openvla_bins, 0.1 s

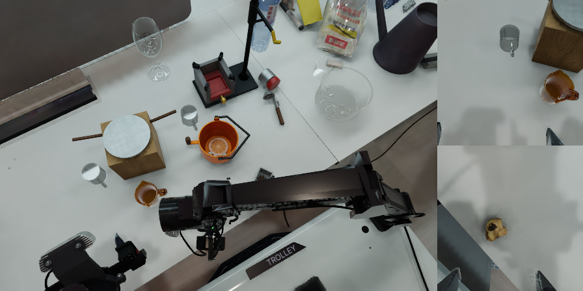R -14 190 677, -1 38 93, 2 -93 38, 50. L -229 199 526, -40 -38 83, 86 -48 20, 77. Camera 771, 1 -37 -93

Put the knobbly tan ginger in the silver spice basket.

127 129 129 128 128 128 149 128 128 128 128 128 128 231
